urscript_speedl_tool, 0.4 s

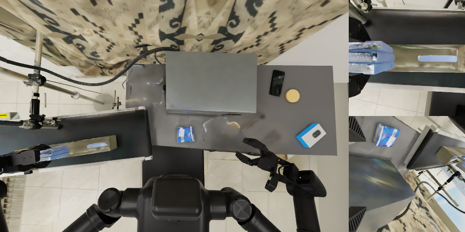R 322 807 -105, -81 38 45, 4 -73 69, 107. L -589 767 -143, 1 100 0, 15 0 -99, 47. Camera 1089, 1 100 5, 100 -1 0

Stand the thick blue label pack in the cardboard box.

speedl(in_tool([0.000, 0.000, 0.000, 0.00, 0.00, 0.00]), a=5) # right
rq_move(0) # right
speedl(in_tool([-0.002, -0.001, 0.078, 0.00, 0.00, 0.00]), a=5) # left
rq_move(240) # left
